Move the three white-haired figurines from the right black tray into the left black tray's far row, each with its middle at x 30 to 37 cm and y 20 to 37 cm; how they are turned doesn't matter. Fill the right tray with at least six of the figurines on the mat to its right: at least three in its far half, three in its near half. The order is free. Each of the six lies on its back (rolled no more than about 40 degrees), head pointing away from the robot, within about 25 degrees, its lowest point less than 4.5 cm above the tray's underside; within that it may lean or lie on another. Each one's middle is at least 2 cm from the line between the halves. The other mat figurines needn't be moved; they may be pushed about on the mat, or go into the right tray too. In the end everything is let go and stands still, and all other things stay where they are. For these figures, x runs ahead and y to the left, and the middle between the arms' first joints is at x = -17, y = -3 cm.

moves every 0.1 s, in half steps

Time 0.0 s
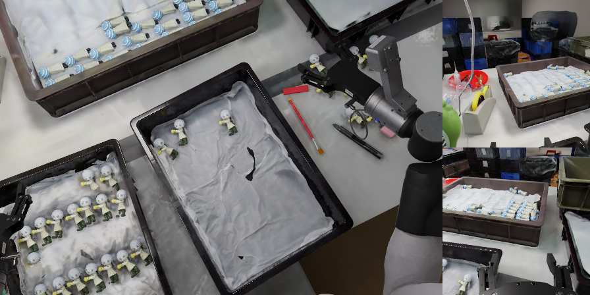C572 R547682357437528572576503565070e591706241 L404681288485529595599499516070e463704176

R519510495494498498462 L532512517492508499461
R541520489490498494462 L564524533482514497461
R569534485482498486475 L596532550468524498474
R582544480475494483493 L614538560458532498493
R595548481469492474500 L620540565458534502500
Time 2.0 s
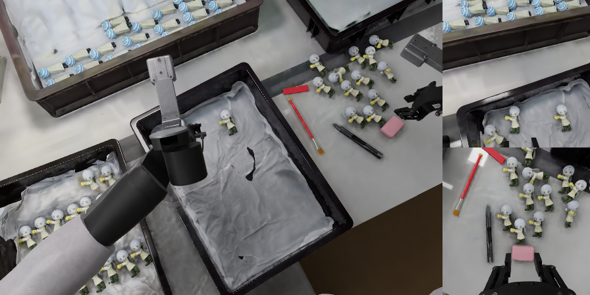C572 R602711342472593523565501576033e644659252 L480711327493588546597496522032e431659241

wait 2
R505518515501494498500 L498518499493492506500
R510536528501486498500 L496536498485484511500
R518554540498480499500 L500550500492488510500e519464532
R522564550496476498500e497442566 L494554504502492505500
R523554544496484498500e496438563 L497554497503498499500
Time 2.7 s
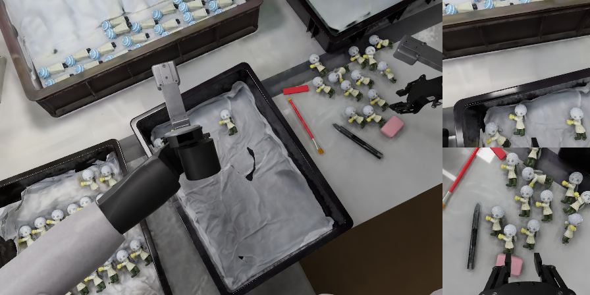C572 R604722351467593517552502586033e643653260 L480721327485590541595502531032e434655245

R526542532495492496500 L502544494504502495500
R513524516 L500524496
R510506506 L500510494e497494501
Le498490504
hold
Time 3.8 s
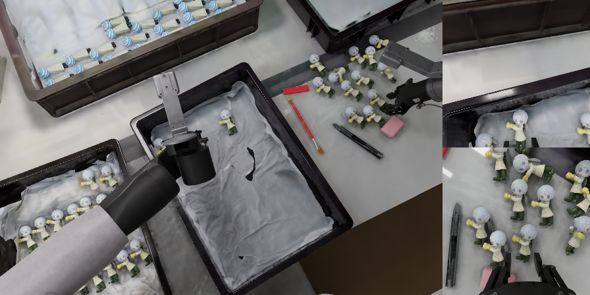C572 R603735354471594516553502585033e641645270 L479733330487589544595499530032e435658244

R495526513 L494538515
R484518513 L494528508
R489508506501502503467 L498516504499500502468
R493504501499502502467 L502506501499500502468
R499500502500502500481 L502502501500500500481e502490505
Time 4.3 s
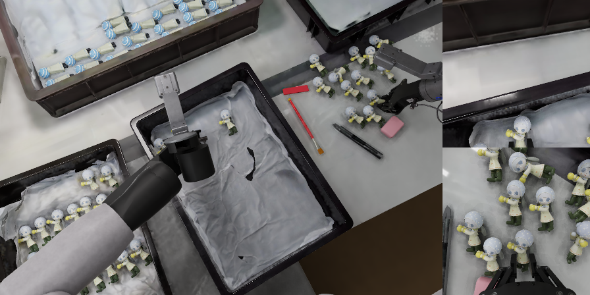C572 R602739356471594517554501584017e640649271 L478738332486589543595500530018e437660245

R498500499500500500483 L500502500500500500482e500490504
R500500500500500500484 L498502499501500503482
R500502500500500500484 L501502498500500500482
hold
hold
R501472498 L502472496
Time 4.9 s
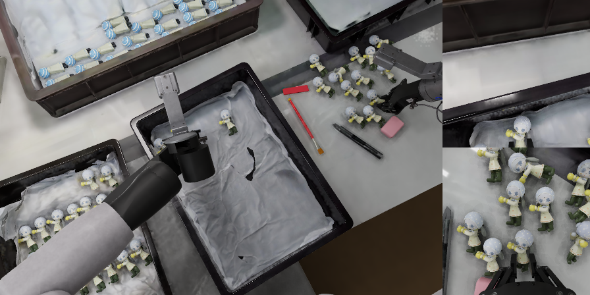C572 R602738356471594517554502584017e640649270 L478737332486589543595500530018e437658246

R501442498 L502444494
R489422500500500500490 L500398500501524513490
R495442491499502497490 L499426502501524513490
R481422488500508506490e509542467 L496412505502532516490
R441422476495514511490 L470418483498556525490
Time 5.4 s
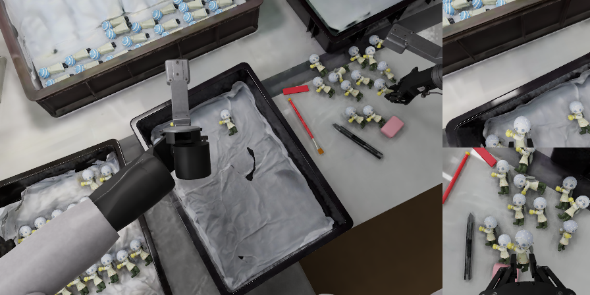C572 R598719354470594517558504581017e642647267 L478719329488589544599511505018e431648244

R403426473498514514490 L447412480504568532490
R380462459498514514490 L421456465506572533490
R372482460500518515490 L414484462507578529490
R365494449498516516490 L407502453503576525490
R361490449499516517490 L416498457502574520490e446428400
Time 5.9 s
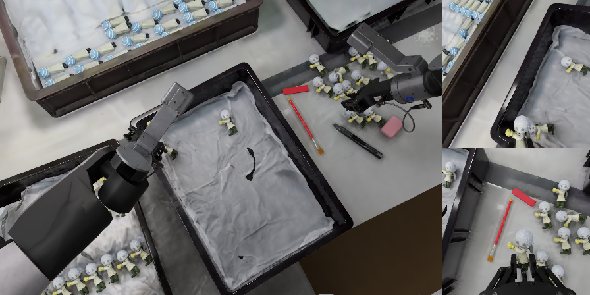C572 R569712345461590521570514570017e640656266 L462711323500584555578534448018e415636226

R419498465498512506490 L431498463499558517490e464438425
R408500449496512505490 L423500455495566517490e472440426
R387498443498514506490 L419498460495574513490
R369494431497514507490e477500545 L410496465492574514490
R359492422496516505490e463510558 L408496466489570517483
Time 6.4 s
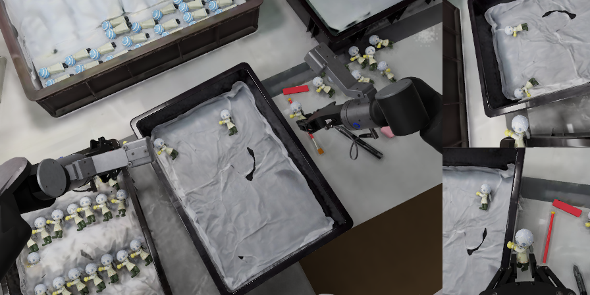C572 R544713332460588523579521558017e635660272 L446711313524588541522536410017e410623213

R376494418494512498490 L415494469486570518483
R369490418494508500490 L417496470485572522484e508500527
R368486417496504500490e403564568 L416496472485572526490e512504535
R372488417496502500490e409498590 L421498472486570529490
R402512418496500498490 L419506471489568532490
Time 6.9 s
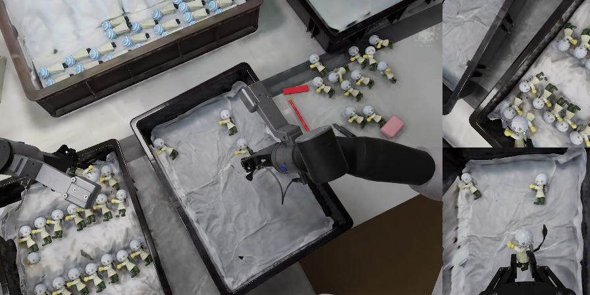C572 R515714311465591521585522548017e617670287 L425711303520597511452520415017e412622219

R435536426498500495490 L418518468493568534490
R473568428495500496490 L441550480495556528490
R503586441497500497490 L466578493497546523490
R517580449495500496490e513506488 L492578494498526510490
R516562457494500498490e510494496 L503560497
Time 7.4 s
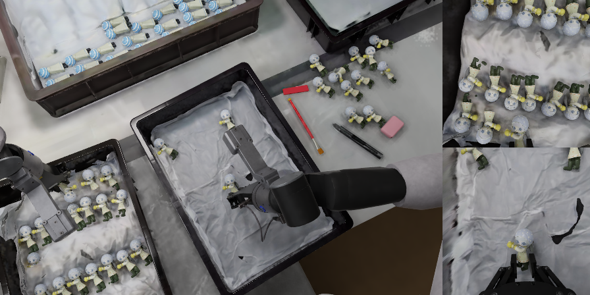C572 R510731296467593519586521547017e611671291 L414726300503600503420505440017e415627225

R514538482 L500540500
R511528485 L501528498
R506514492 L502512501
R504506495
hold
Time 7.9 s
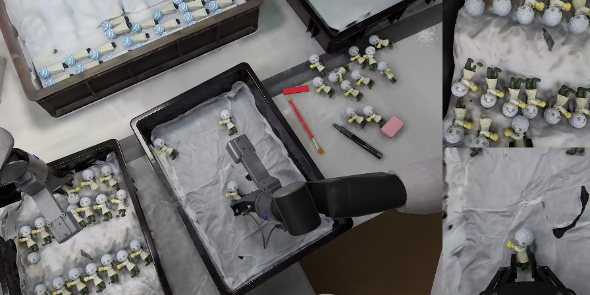C572 R512735294467593519586521547017e613671290 L414730300504600503420505440017e415630226

hold
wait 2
R500500500500500500515 L499502502499500502514
R500500500500500500515 L499502502499500502509
R506480496500500500512 L500478500500500500507
R512460492 L497452497
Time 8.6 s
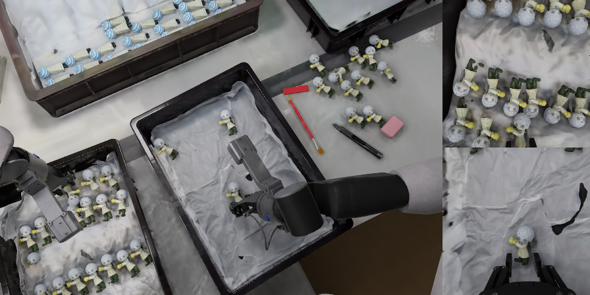C572 R513733292468593518586521546030e614669290 L414728300504600503420504440026e415629227

R503436514502496501500e506458522 L507424503491480496500
R491422533501494503500e499450530 L519412506482462491500
R496414563505492504500 L546434525477448486506
R506416574505490504500 L573462532473434482506
R546442577504488506500 L588488534473430476500
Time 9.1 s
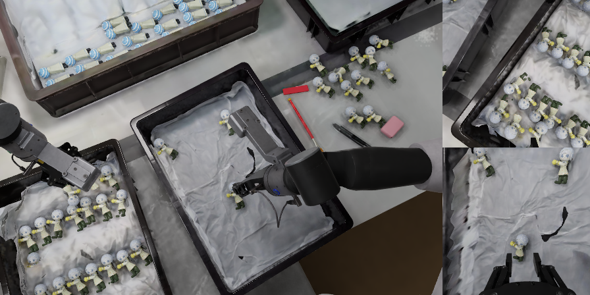C572 R514716302464592514581524554030e618657292 L428713304522597489457499410031e421623234

R579466571504486506500 L586498533477426471500
R611490567502488501500 L577504528482424471500
R619498562502488501500 L574502526488424471500
R626502561503488497500 L582500527495422470500
R625502558504486495500 L585498524499422471500e451516434
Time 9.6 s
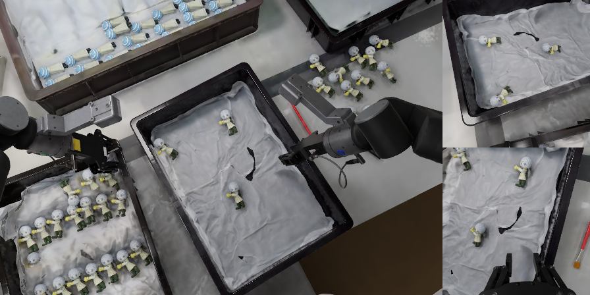C572 R540713316459591509569524568030e638639276 L450714313551585508529491405031e420625232

R622502557504486495500 L590494524503422473500e448524422
R622502555505488493500 L598492525506420474500
R622502550506488492500 L599496521504428484500
R574500531505494493500 L569496505501458492500
R572500530505496493500 L569494507502464494500e495536491
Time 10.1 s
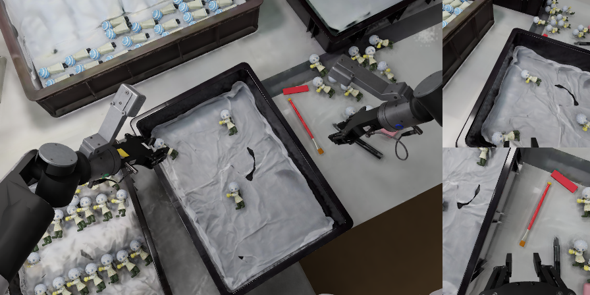C572 R566713328462592509561517577030e643629265 L469713320546577544579488440031e412631221

R546500519503494497500 L549498514503460497500
R574502531507496494500e502468484 L575498512500462496500
R549502518506494496500e500474489 L560498512496464500500
R577504528506496492500 L585494515497464501500
R548500520504494495500 L565496516497464501500
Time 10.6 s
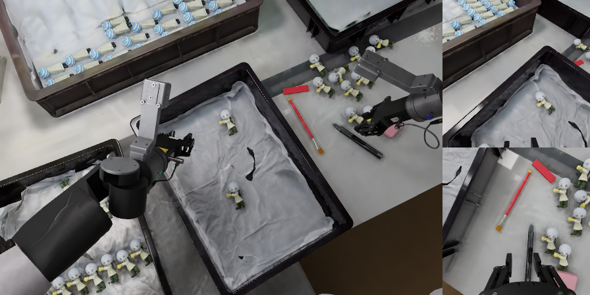C572 R580713333465593512556511582030e644623262 L483713324524578557596488476031e417640229

R574504531507498494500 L599500517492460499500
R548504520505496498500 L564500518493468501500
R577508528506498492500 L600496520491468501500e589544584
R580530533508492492500 L582524532488452504500e615560589
R589552537508496492500 L614548528488462497500
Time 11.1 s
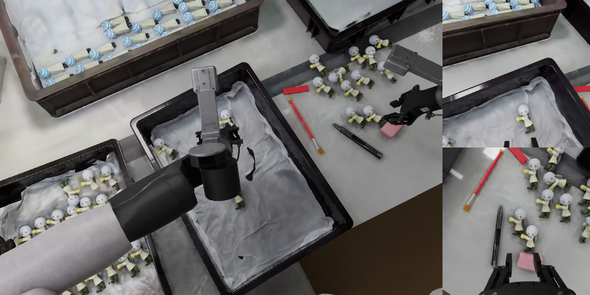C572 R598717341469594517552502586030e644621261 L503717330500584555598490515031e437649248

R549562518503496497500 L559562520490472498500
R518558508501498498500 L530558512494482498500
R501534503 L502536505497490501500
R499512502 L502512501
hold
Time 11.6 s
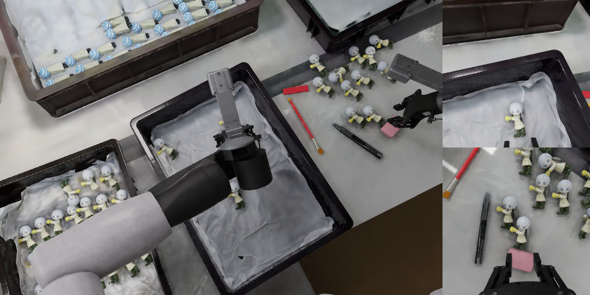C572 R603726343470594517550500586030e643625264 L508726332495586551596490526031e449656254

hold
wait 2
R491524505501502498500 L500520515498494499500
R484546508499504497500 L500542526498488499500
R479554504 L498550525498490499500
R482550506 L498548521
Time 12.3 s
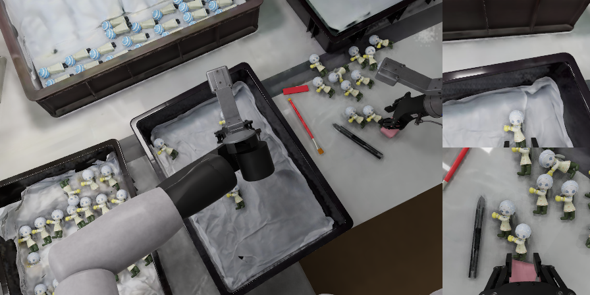C572 R600734345472594517552500586030e642629267 L508733337492586550594490532031e454658255

R490538504 L495536517
R492528503 L497526512e513524495
R497514503498500499469 L500514506500500500468e507520494
R498506499498500499469 L503508497499498497468
R498500499500500500483 L503500499499500497481
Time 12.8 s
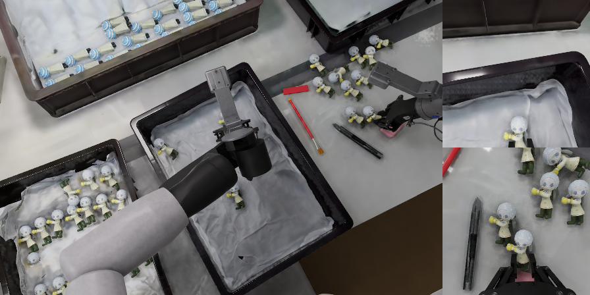C572 R599739346472595517552500586017e642633270 L508738339492586550594490532018e456662255

R498500499500500500484 L503500499499500497482
R498500499500500500484 L500500500500500500482
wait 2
R498480499 L501472498
R498458499 L502442496
R497422503499502502490 L502400496499520508490
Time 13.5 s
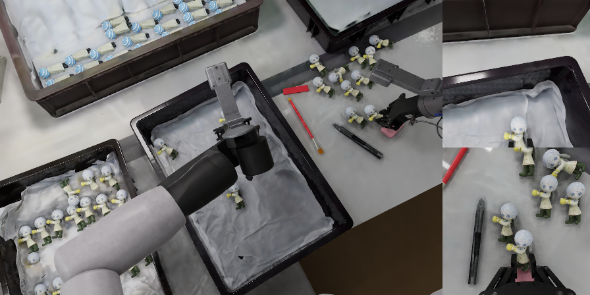C572 R598733345472595516552501585017e642631268 L508730338492587549595492529018e453658254

R493400501498506504490 L499376493495538517490
R471396497501510509490 L463388489499548523490
R453404487500512511490 L433416479502554527490e416444472
R430436475498512510490 L395460465504564532490e390458442
R411464470498514510490 L385484459503576534490
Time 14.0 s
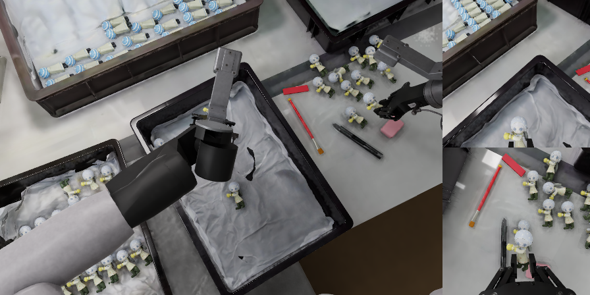C572 R587713341467593517561507579017e644625263 L494711332499586551596516476018e435644248

R396484457495514511490 L374500450503578534490
R394494454495514511490 L377500452507576529490
R391498451494514508490 L377502447505580526490e413416386
R391498449494516508490 L374502444503586525490e432406387
R433496468498506506490 L399502452499564519490e455428414
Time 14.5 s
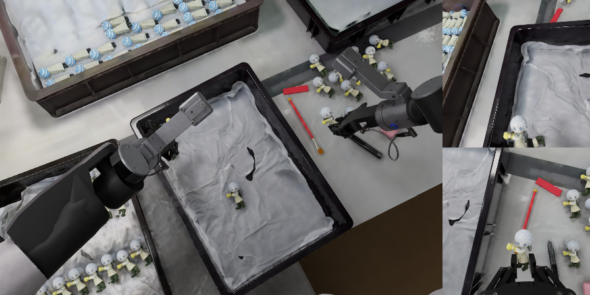C572 R562712330463591518572516568016e643630266 L471710324516583553560535428019e416631227

R436498467497506503490 L384506441493572521490e464440418
R414498462497516503490 L379502448492576518490
R388496445494512504490 L372500458489572517490
R388496445495510502490 L375498462483570519490
R388496445496508500490 L376498464481568525490
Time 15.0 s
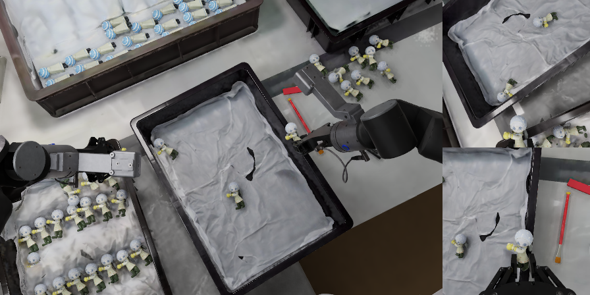C572 R541713320466592520581518556016e637641277 L443711310532592524490528405019e412621218

R388496441494508500490 L381498464481570529490e516506539
R396504442494508500490e423594566 L380500461482570534490e519506543
R408516440494504500490e420588553 L382500462483568536490
R441550439492504499490 L378506460486564540490
R472574443492504499490 L377512458491560537490
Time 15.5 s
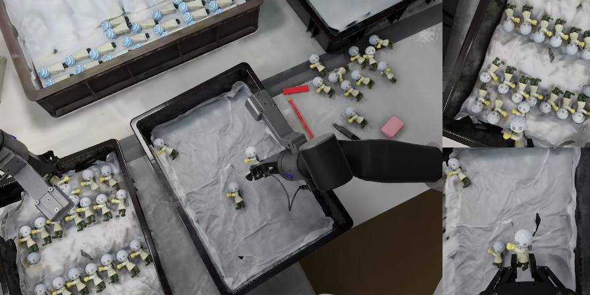C572 R521719308469593519586518548016e621659290 L412712298505600495428500431019e416622226

R498578454493504497490 L412542472495544528490
R509572463493502497490 L447570487499530519490
R511556474e504502495 L483572493500516506490
R509542478e503496497 L502560496
R508528490 L500542500
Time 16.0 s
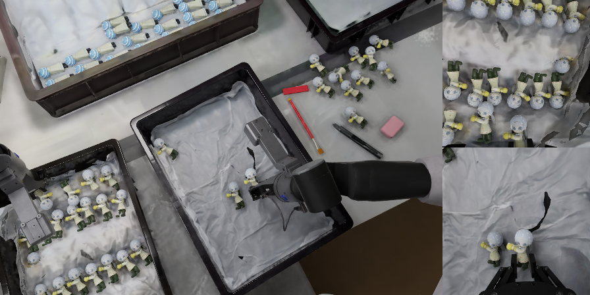C572 R522733301471594516587519546016e621663288 L401726296492600495417490446019e415629227

R506522492 L502532501
R504512495 L502516501
R503504497 L502504501
hold
hold
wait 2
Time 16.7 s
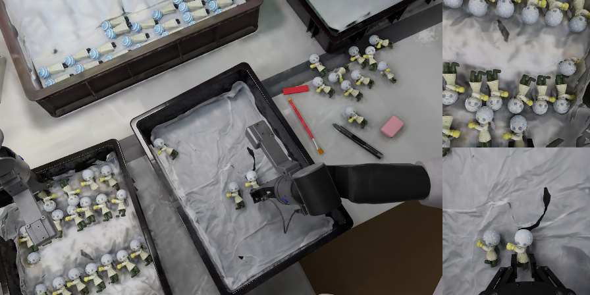C572 R523735300471594516587519546016e622663287 L402729295492600494417490445019e416631228

R500500500500500500515 L499500502500500500514
R500500500500500500515 L499500502500500500507
R506474496500500500513 L501478503500500500505
R511450494 L504456502
R498420525506496502500 L509432504501498503500
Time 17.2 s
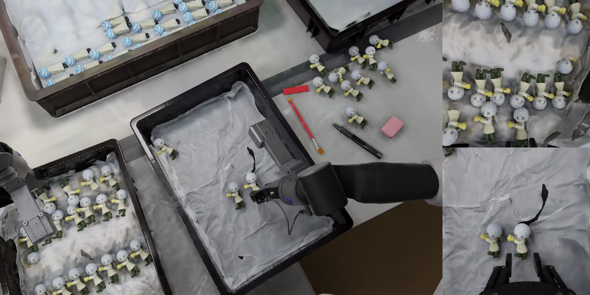C572 R524729299471595515587519546030e624660287 L403723296492600494417490445026e416628228

R488402551507492503500 L516422504
R510410571510490506500 L548442520505498504506
R536428580512490507500 L577470534507496505506
R585464578512488503500 L607490540503494503500
R613486577512484503500 L613496547503490503500e541472552
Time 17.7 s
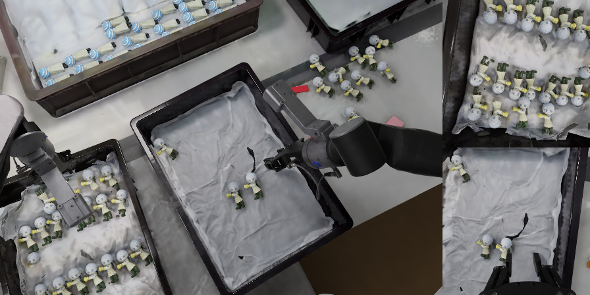C572 R533712315463591518578520560031e633646282 L421713304490599498422491439031e419620231

R639502572508486497500 L618500549502488501500e550476557
R642504569507484494500 L613500547502484501500
R641502567506482490500 L614500545502478496500
R643502563506482485500 L617500546499476493500
R639502562506484485500 L616502548498474490500e567504558
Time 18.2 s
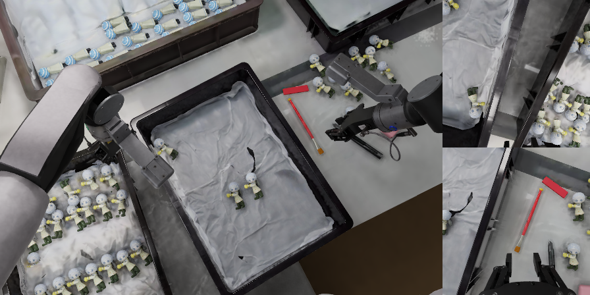C572 R566713331466592517565510576031e643628266 L452713316495600496436494424031e432619245

R636502558506484485500 L618504549498472488500e569508554
R621526552506488485500 L587522540500478494500
R604548547505490487500 L572544530501484492500
R559564524501492492500 L542556513499488493500
R524568510500496496500 L520558504498492495500
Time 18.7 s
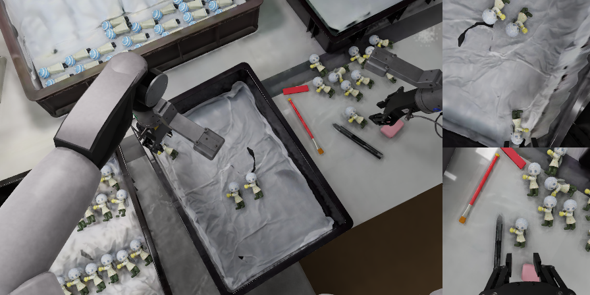C572 R590722342473595518556500583031e643626264 L470721323503600496449498414031e443624254

R502542501 L504534502
R501516498 L498514499
L497502501
hold
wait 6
R497516503 L512508503504488517500
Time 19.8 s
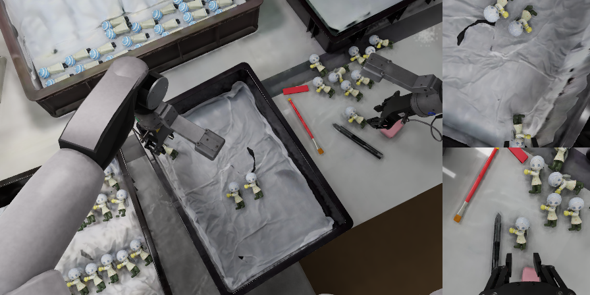C572 R591726343474595518556500583031e643628266 L470725324501600497453497412031e445627255

R491532505500502500500 L526516504506474533500
R489542506 L525530497504474538500
R486546507501502503500 L505540498502472542500
R489540506 L493544497500482526500
R491532501 L495544496500496506500
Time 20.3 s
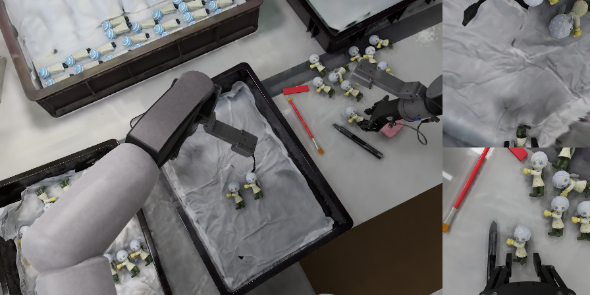C572 R588736344473594519557500582031e641633270 L473733324474597497473490404031e458630260

R493522501 L486534498e490534498
R495516502 L490526498e490532498
R497508501498500499469 L501514498499498497468
R499504502500500500469 L501504498499500497468
R499500502500500500483 L502500501500500500481
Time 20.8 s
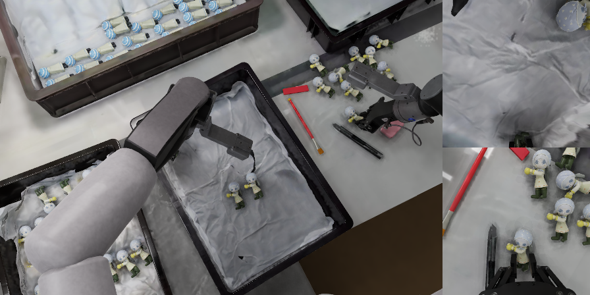C572 R587739345473595519557500582017e641635272 L471737324474597497474490404017e457634260

R500500500500500500483 L500500500500500500483
R500500500500500500483 L500500500500500500483
L500500500500500500483
hold
R501476498 L501470498
R501454498 L502442496
R494418504500504504490 L502400496498474490490
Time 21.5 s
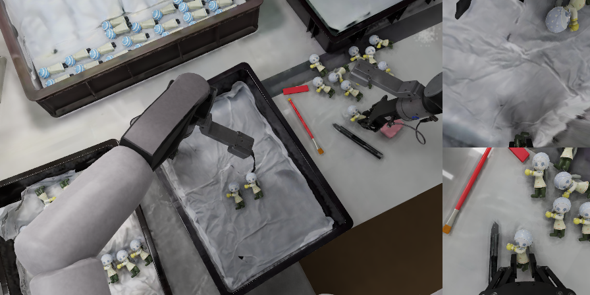C572 R587733344473595518558501582017e641633270 L472730322476597494477488403017e454630259

R490394502499508508490 L499376491495450481490
R476392496498514510490 L467392491499436476490
R459402490498520510490 L440420477500430474490
R434440477499520513490 L416460463503422473490
R416470468499520513490 L408484462507416473490
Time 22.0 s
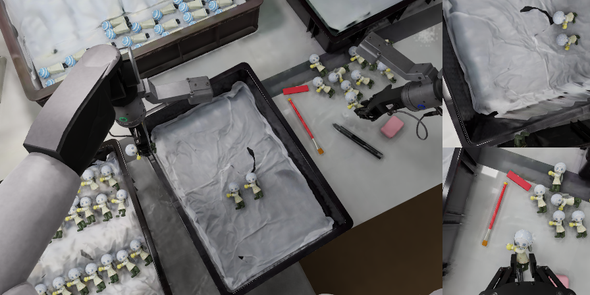C572 R577713340467592520571510570017e643628265 L459711315506599488537486408017e435622247

R406490450495520511490 L404498456509414473490e386508399
R395494446497522512490 L405500457511414474490e394522385
R392498442498518506490 L401498457513414479490
R393498439496514500490 L403498458516412483490
R390494437496510498490 L398500454516412487490
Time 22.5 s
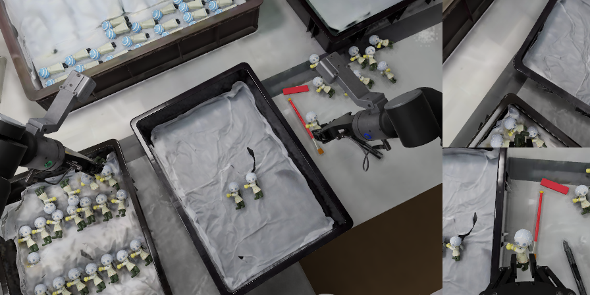C572 R552713327469592523583515553017e640635271 L434711305524596515591483461017e411631217

R390496435497508497490 L392500451515412491490
R398502438498504495490 L381500449511412494490e475528382
R408506440496500494490e431594567 L358500441508404497490e484508387
R438538446496498494490e443580544 L340508436503406499490e490500403
R463570448496498494490 L337514433500412500490e495500422
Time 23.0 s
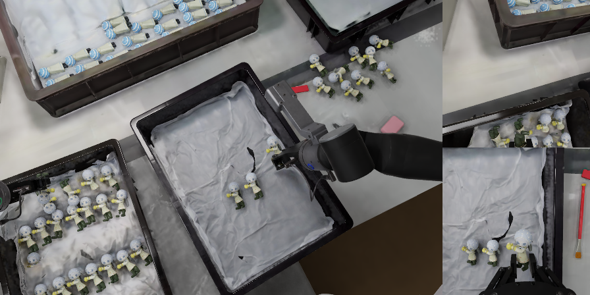C572 R533718314476594523587509549017e628654285 L405711295509593536594480527017e406638195

R492582456495500491490 L385546455499442502490
R502578464494500493490 L440572482497470501490
R508562475495502496490 L482574492496488498490
R506546481 L496562498
R505532487e501494503 L503546499
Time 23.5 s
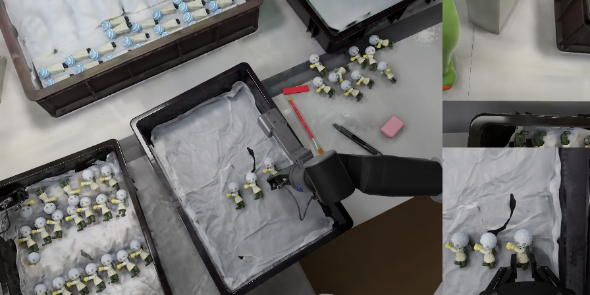C572 R534733307480596521587507548017e626660285 L393725292501593536586481547017e406641192

R505524489e500492504 L503534497
R504510502 L501516498
L501506498
L499504497
L499504497
L499504497
L499504497
L499504497
L497502497
L497502497
L499502497
hold
R500498500500500500515 L499502497499500502514
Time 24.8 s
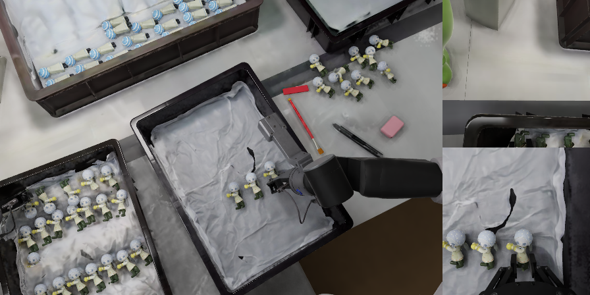C572 R534736306480596521587507548018e626659285 L394728292501593536586481547017e406642192

R500498500500500500515 L499502497499500502510
R504476495500500500512 L499490493500500500507
R508452490 L496478490
R500420515506496500500 L496460490
R493400538508492501500 L497446492
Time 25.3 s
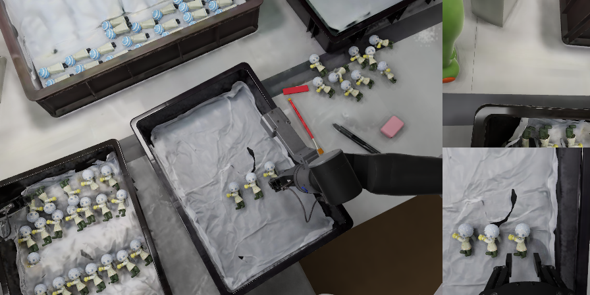C572 R535725307481596520586507550030e628655285 L393725288500594534586482548025e406641189

R511408567511490505500 L510444496505500504540
R537428584515490506500 L521448496505500509540
R575462591516490502500 L544456483504500510532
R597486594516486502500 L555458471505500515513
R615502589511484500500 L567464463507502516500
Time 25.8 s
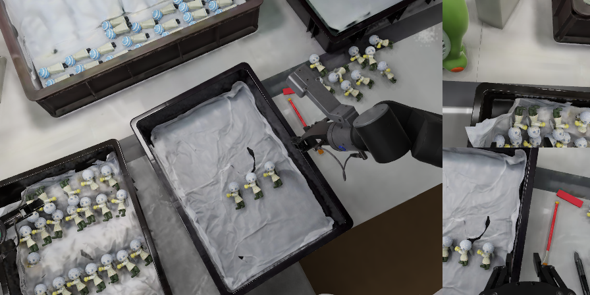C572 R547712328471591529577505564030e638640276 L400715281489593536587491549069e406638180

R619504588511482500500 L570466462507502516500
R620504586509480499500 L563472463504502512500
R625506586507478499500 L556476469504504510500
R626504589504476500500 L541480478504502506500
R625504586503474499500 L533484483503502503500
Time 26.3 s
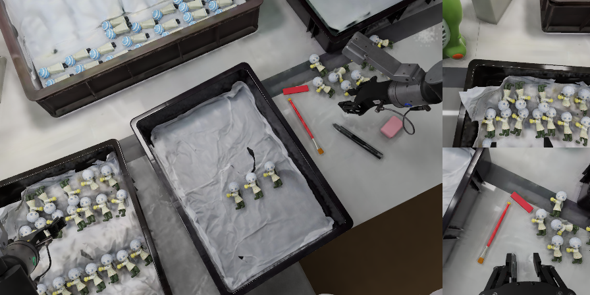C572 R574712349462588527559501581030e642630268 L412710272480590538588500548069e408637172

R621506584503476497500 L518490494
R613508583501478498500 L510494502
R591534572500482500500 L504494506
R573556565502486501500 L502494505
R537568537498490499500 L504494506
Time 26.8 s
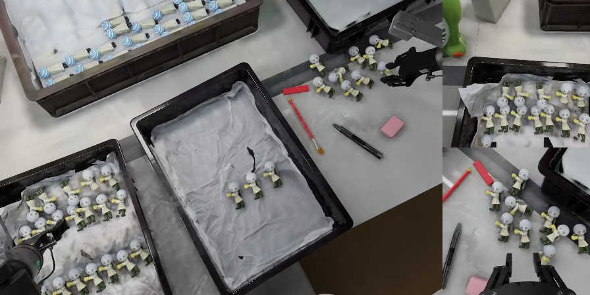C572 R599720367459589521542498591030e639639275 L414710271479590538588500548069e408637171

R509564519499496502500 L504494506
R496536505 L502494505
R502514501 L503496503
L504498502
L502498501
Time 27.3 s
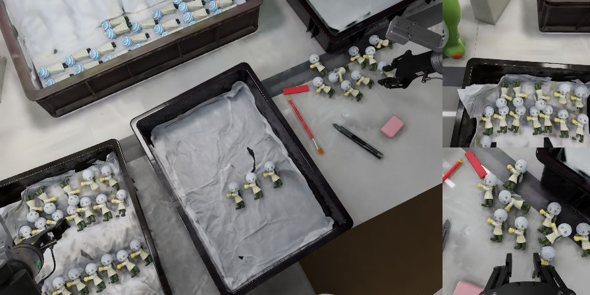C572 R600726369458589520541498591030e636645278 L414709272479590539588499548069e408637171

hold
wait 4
R489522506498492499500
R479544513498484499500
R471550514499488502500
R474548511
